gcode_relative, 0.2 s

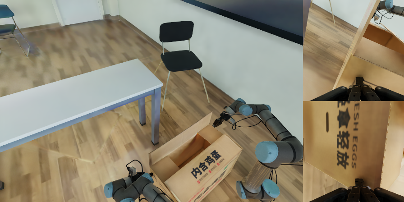R 535 -300 308, 5 77 -63, -8 64 77, 0. L 451 335 298, 2 -89 -45, -87 -24 43, 0. Camera 30 570 1442, 63 -36 -69, -50 -87 0

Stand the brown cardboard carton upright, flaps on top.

T1 G91 G1 X-1.5 Y0.0 Z-0.2
T2 G91 G1 X-2.4 Y-0.1 Z-0.2 A0.0 B0.0 C0.0 S0.4
